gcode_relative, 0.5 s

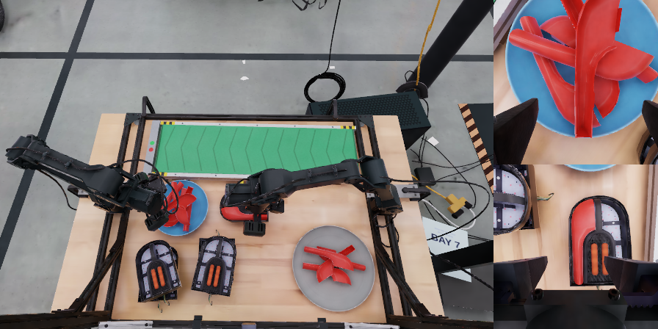R -47 -3 110, -3 21 -98, 100 -5 -4, 79. L -30 281 124, 13 -28 -95, -85 -53 4, 75. Camera -299 3 1034, 41 1 -91, 1 -100 0

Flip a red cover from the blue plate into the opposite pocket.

T1 G91 G1 X0.0 Y0.0 Z0.0 A0.0 B0.0 C0.0 S79.4
T2 G91 G1 X4.8 Y-4.9 Z-23.5 A-0.7 B0.4 C-0.6 S58.8
